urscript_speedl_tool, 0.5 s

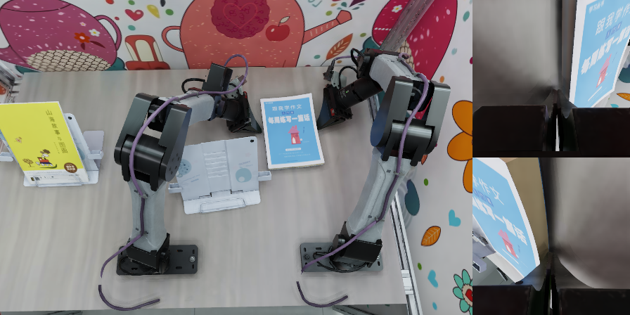R 238 795 398, -61 79 -5, 79 61 6, 0. L 58 798 387, 72 68 14, 69 -73 1, 0. Camera 810, -1 94 35, 100 1 0

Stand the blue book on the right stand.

speedl(in_tool([0.000, 0.001, 0.000, 0.00, 0.00, 0.00]), a=5) # right
rq_move(255) # right
speedl(in_tool([0.000, -0.001, 0.001, 0.00, 0.00, 0.00]), a=5) # left
rq_move(255) # left
